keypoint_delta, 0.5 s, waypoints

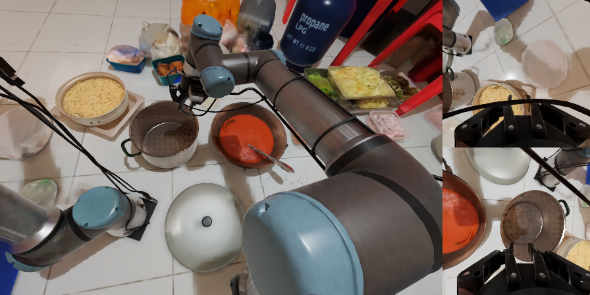R -76 548 459, -24 97 2, -96 -23 -15, 39. L -683 538 502, 28 96 -10, -92 29 27, 36. Camera 773, 10 88 46, 99 -12 0

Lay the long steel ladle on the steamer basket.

R686521436534497518538515472 L492484450503498498495501501
